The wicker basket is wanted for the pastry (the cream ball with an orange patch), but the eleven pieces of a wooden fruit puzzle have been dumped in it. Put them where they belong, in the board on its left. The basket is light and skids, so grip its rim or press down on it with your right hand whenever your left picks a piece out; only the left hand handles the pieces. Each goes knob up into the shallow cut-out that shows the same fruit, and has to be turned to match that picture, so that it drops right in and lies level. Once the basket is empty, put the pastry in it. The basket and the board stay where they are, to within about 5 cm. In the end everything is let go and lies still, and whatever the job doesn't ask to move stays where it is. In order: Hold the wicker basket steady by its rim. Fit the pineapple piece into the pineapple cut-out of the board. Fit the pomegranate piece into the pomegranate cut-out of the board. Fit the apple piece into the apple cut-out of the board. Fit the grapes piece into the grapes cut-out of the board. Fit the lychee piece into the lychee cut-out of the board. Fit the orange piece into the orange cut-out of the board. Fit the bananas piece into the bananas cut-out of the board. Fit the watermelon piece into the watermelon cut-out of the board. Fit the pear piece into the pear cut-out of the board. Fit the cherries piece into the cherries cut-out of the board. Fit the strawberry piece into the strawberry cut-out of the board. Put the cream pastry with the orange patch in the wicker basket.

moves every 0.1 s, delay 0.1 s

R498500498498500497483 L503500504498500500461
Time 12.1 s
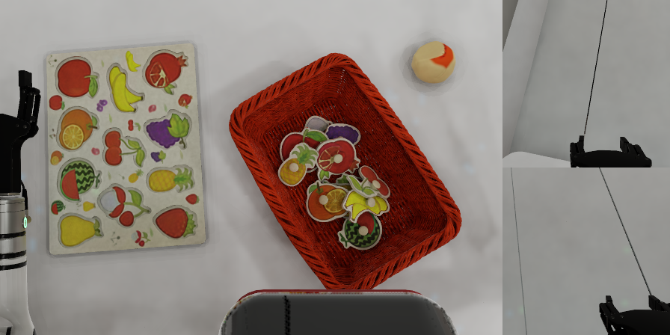C581 R588666326491471595595525517062e579642229 L418679311497489599599486502063e432642221

R497500497495500495483 L507499507495500500461
R493503493491501492488e470511442 L511498510493500500473
R490504490490501489500 L508498509489499501492e442474461
R495502486489501488500e502498434 L507498509487500501500e452473467
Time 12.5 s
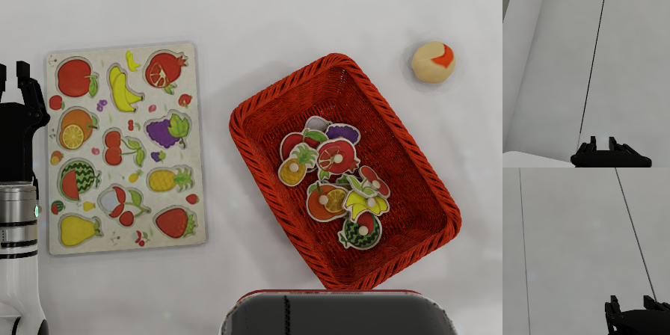C581 R585665325486480597598514517046e571645217 L423678315496495600599486503024e424638216

R496501484487501487500e500494442 L509499510487501501500e468479479
R500504484487500486500 L510500511487500501500
R500505486488498484500 L513501512487500501500
R497504487488497484500 L515501512487500500500
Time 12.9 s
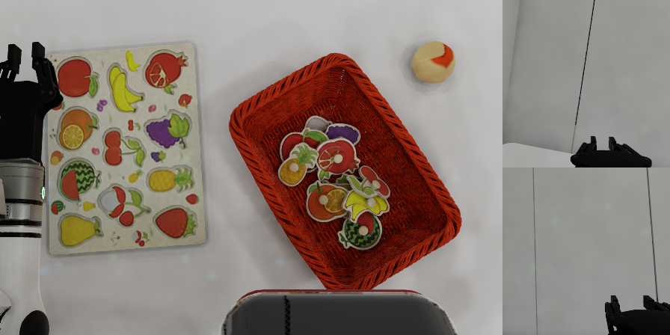C581 R582665320481499598598499519046e574642197 L429677321497512599599489504024e412631208

R496503487489496484500e530483469 L515501512487500500500
R496504486489494483500e541479472 L516502510487500499500
R499504485489493484500 L517503509487500499500
R497503486490492483500 L520503506487500498500
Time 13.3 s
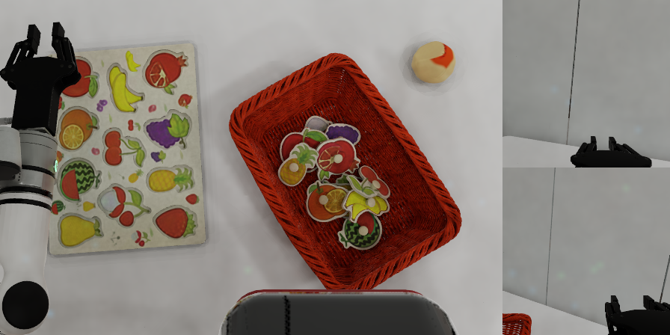C581 R578665316475519595594482528046e587634188 L435677326496529595600494506024e411630206

R495503486490491484500 L522502505487500497500
R496503485491490484500 L521502504487500496500
R496503485492489484500 L519500505488500497500
R495503486492488484500 L517500503488500500500
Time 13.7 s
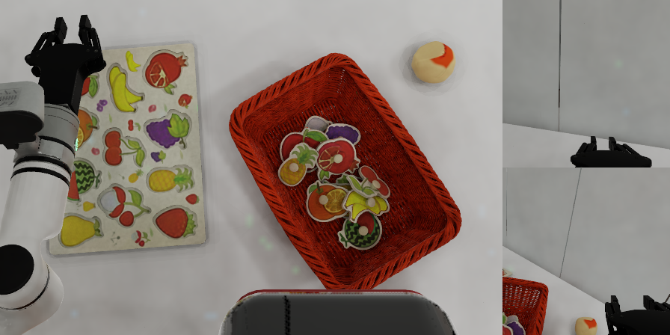C581 R575666309468537587585471543046e607619188 L443677327497546589600493506024e410630212

R495501486493486484500 L518500502488500500500
R497500487495485484500e543437540 L519500499487501500500
R495501486494485487500 L520500497487501500500
R494502486493485489500 L519500495488501501500
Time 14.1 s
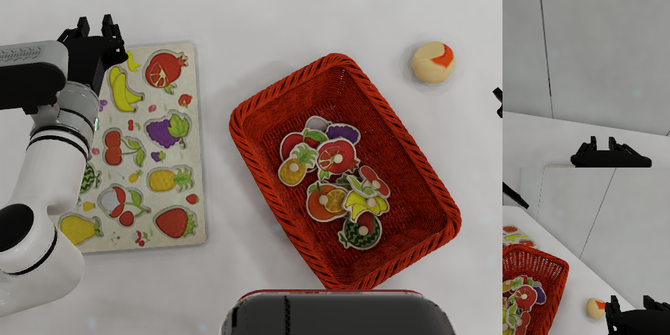C581 R572668303460552576569462562046e625598199 L450678326498562578600495507024e408627228

R493503485494485489500e510467523 L519499495489501501500
R492504482494484490500 L519500492488501500500
R492504482494483491500 L521500490488501500500
R492506481494483493500 L521501487488502500500
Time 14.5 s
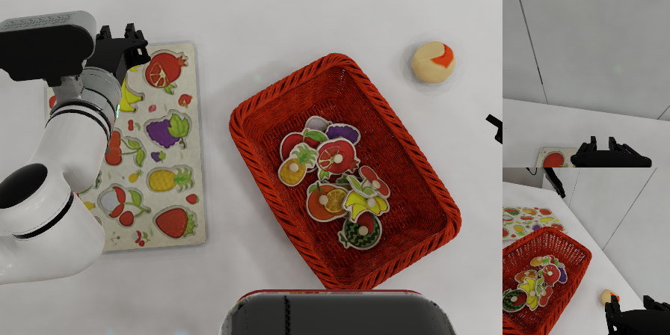C581 R568669297453564561547460579046e629588207 L457678323497575567600498507024e411624241

R492507480494483494500 L522501485488502500500
R491507480494484496500 L521501482488502500500
R491507480495483496500 L522501481488502500500
R491507480496482496500 L521502479487501500500
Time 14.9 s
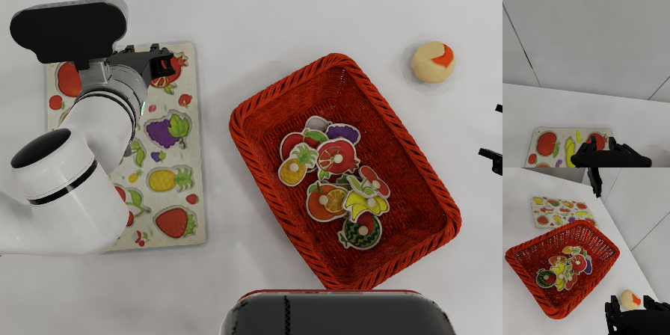C581 R566672288446572543523463590046e629588209 L465679316498585553600499505024e417622251

R490507479496482498500 L521502478487502500500
R490507479496482499500 L521502475488502500500
R490507479496482500500 L521502474488502500500
R489507479497481501500 L521502473488502500500
